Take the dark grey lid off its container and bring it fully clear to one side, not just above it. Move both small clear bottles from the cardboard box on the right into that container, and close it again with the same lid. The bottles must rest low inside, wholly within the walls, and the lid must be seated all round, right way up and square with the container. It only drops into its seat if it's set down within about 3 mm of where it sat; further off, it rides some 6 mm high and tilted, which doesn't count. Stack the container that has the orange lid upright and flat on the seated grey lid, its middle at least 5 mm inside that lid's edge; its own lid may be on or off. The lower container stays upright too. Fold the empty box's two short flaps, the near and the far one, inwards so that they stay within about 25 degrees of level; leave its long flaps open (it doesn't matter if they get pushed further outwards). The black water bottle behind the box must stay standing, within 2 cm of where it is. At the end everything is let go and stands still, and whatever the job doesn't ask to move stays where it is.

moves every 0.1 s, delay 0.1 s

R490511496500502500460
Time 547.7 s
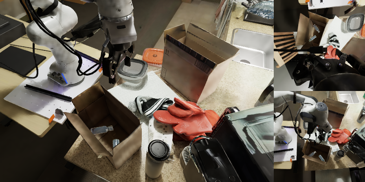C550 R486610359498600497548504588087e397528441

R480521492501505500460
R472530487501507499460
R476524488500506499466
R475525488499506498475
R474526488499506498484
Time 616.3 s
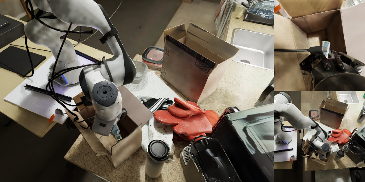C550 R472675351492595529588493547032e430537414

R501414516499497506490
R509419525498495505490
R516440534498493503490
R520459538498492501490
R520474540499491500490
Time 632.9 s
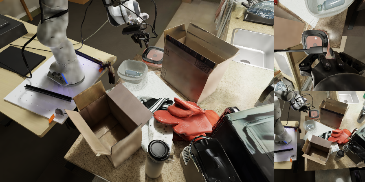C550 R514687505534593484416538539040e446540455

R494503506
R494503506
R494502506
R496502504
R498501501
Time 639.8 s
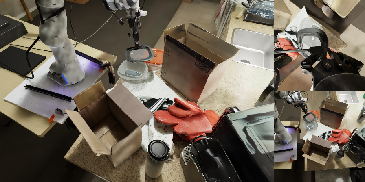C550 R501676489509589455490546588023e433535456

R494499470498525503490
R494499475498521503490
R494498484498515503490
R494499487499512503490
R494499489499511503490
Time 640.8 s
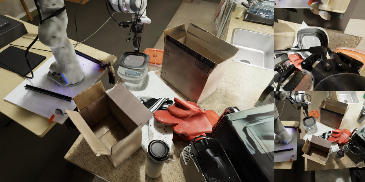C550 R500677476493589455524545586023e435535454

R494498494499506504490
R494498497499504504490
R494497498499503504490
R494497498499503504490
R494497498499503504490
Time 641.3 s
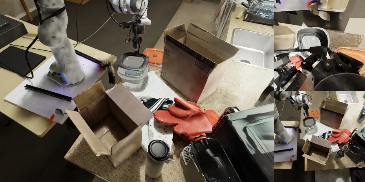C550 R500678474491589455527545585023e436535453

R496497499499502503490
R498498500
R498499501
hold
hold
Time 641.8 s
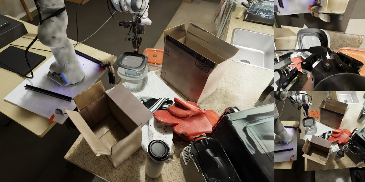C550 R499677474488588455529547583023e436535453

hold
hold
hold
R501506499502500499490
R502512499504501498490
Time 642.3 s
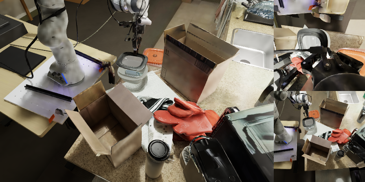C550 R498677474487588455528547584023e436535453

R502512499504501498490
R502515500505502497490
R502516500505502497490
R501516500505502496490
R501515499504501497490
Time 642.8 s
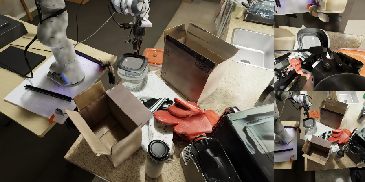C550 R499680474487590458529544585023e438536453

R500515499503501497490
R501514498502501497490
R501514498501501496490
R502512498501500496490
R502509498501500496490
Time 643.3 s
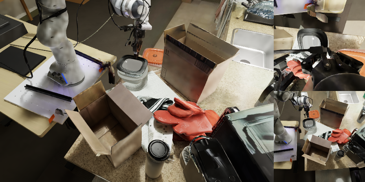C550 R499684474486591460530542586023e440537452

R502507498501500496490
R503505498501500496490
R503505498500500496490
R503505498500500496490
R501504498500501496490
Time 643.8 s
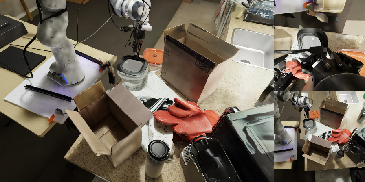C550 R499685474487591460530542586023e441537452

R499503499
hold
hold
R500498501
R501497500
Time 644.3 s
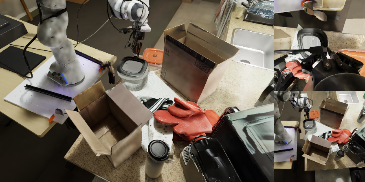C550 R499686473489591461532541586023e441537452

R501497499
R501497499
R501497499
R501498499
hold
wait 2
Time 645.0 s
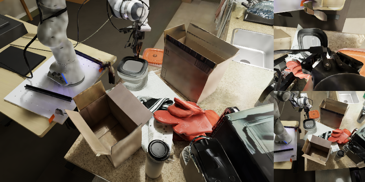C550 R499686473489591461532541586023e441537453

hold
R499501500
R499503500500499502490
R498504500
R498505500
R499506501
R499507501
R500509501
R500510501
R500511501
R500511502
R501511503
R501511504
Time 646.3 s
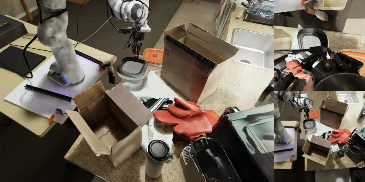C550 R499687473489591460531542585023e442538453

R502510504
R502509504
R502508504
R502507505
R502507504
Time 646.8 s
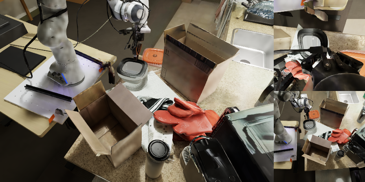C550 R498688473489591460530541586023e443538453

R503505504
R502505503
R501504501
hold
hold
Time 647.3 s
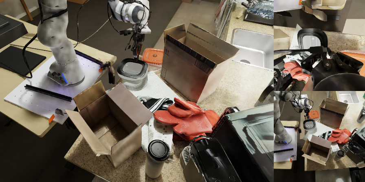C550 R499690473488591461531541586023e444539453

hold
hold
R500499501500499500519
R500499501500499500519
R500499501500499500519
R500499500500499500513
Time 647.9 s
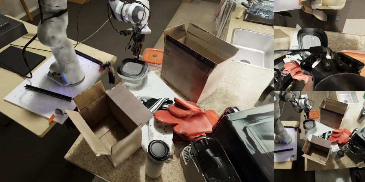C550 R499690474488591461531541586033e444539453

hold
hold
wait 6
R500490503
R501481507
R502472511
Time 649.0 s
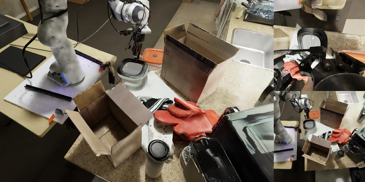C550 R500690474489591461530541586042e444539453

R501465513
R499471509
R497479504
R494489501499502502500
R493494499499502503500
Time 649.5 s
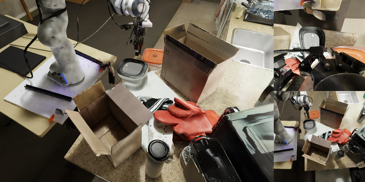C550 R502682478491592461530540587042e440537453

R492496499499502503500
R493496500499502503500
R495496500
R497496501
R499497501
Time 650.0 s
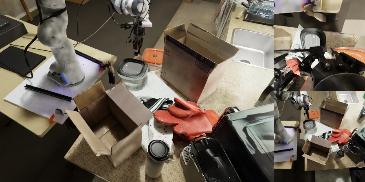C550 R500681477489591461530541586042e439536453

R500498500
hold
hold
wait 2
R502498504498493499509
R504496508496485498509
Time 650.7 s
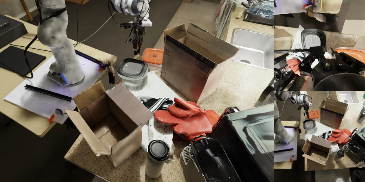C550 R500680478488591460530541586043e438536453

R506494511495479497507
R508493512493475496500
R508493512493474496500
R509493511493474496500
R508494510493474496500
